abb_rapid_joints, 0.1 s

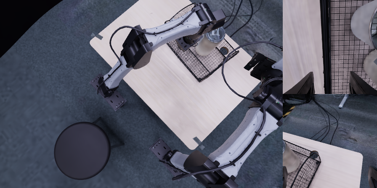R joints 4 98 102 -39 -12 -8, 488 -159 328, 79 27 -55, 31 -95 -1, 97. L joints -18 126 122 -87 -7 -102, 409 123 144, 4 12 -99, 100 -9 3, 42. Camera 13 -14 913, 12 13 -99, 73 -68 0
T_ROB_R: MoveAbsJ [4.3,97.7,101.9,-38.5,-11.7,-7.5], vmax, fine, tool0;
T_ROB_R: g_MoveTo 97.1;
T_ROB_L: MoveAbsJ [-17.7,125.5,122.4,-86.7,-7.4,-102.3], vmax, fine, tool0;
T_ROB_L: g_MoveTo 41.5;

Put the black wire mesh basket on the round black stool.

T_ROB_R: g_MoveTo 98.2;
T_ROB_L: MoveAbsJ [-17.1,126.8,118.0,-83.7,-7.4,-101.6], vmax, fine, tool0;
T_ROB_L: g_MoveTo 42.3;
